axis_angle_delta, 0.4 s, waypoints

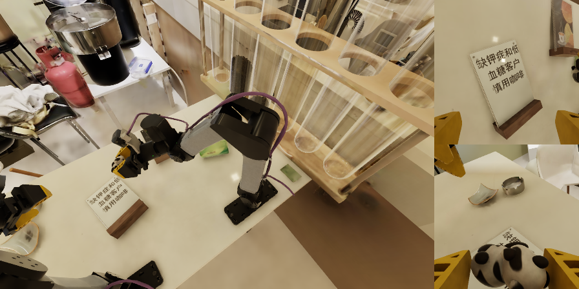R 305 80 152, 30 92 -25, 90 -36 -24, 55. L 289 288 181, 31 -57 -76, -4 -80 59, 70. Camera -123 4 705, 46 -33 -83, -58 -81 0

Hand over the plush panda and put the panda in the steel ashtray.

right position: 0.7 12.5 0.2; rotation: 0.35 -0.69 0.63 31.1; gripper: 3.0
left position: 0.0 0.0 0.0; rotation: -0.56 0.83 0.01 0.1; gripper: 7.0
